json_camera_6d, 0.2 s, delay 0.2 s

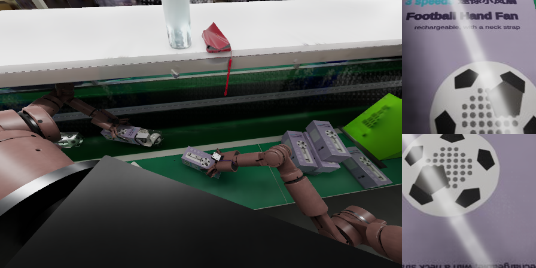R 22 146 656, -62 22 76, 42 -72 55, 78. L -392 5 747, 71 53 46, -19 78 -60, 78. Base. Head 19 53. Camera 681, -1 -61 -79
{"right": {"position": [0.022, 0.146, 0.656], "rotation": [-0.667, -0.654, -0.357, 0.418, -0.725, 0.548], "gripper": 0.078}, "left": {"position": [-0.392, 0.005, 0.747], "rotation": [0.675, -0.338, -0.656, -0.193, 0.777, -0.599], "gripper": 0.078}, "base": [0.000, 0.000, 0.000], "head": [0.340, 0.918]}

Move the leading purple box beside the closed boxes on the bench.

{"right": {"position": [0.084, 0.141, 0.655], "rotation": [-0.546, -0.800, -0.249, 0.664, -0.594, 0.454], "gripper": 0.074}, "left": {"position": [-0.320, 0.013, 0.711], "rotation": [0.667, -0.327, -0.669, -0.217, 0.774, -0.595], "gripper": 0.075}, "base": [0.000, 0.000, 0.001], "head": [0.339, 0.918]}
